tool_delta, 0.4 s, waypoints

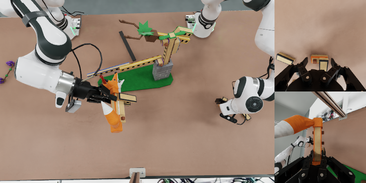R -122 674 209, 79 60 -14, -61 78 -14, 31. L 542 1032 275, 13 96 24, -88 -1 48, 90. Camera 1046, -2 94 34, 100 2 0

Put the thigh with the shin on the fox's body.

R500500500500500500469 L496500501501501500499
